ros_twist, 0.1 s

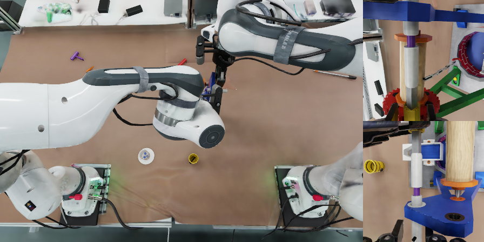R 351 -100 307, -30 3 -95, 95 -9 -30, 27. L 350 31 283, 74 17 -65, -67 5 -74, 33. Camera -10 28 930, 33 2 -94, 0 -100 -3

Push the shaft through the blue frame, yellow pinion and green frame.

right_twist: {linear: {x: 0.000, y: 0.000, z: 0.000}, angular: {x: 0.00, y: 0.00, z: 0.00}}
right_gripper: {position: 0.027}
left_twist: {linear: {x: -0.084, y: -0.019, z: 0.073}, angular: {x: 0.00, y: 0.00, z: 0.00}}
left_gripper: {position: 0.033}
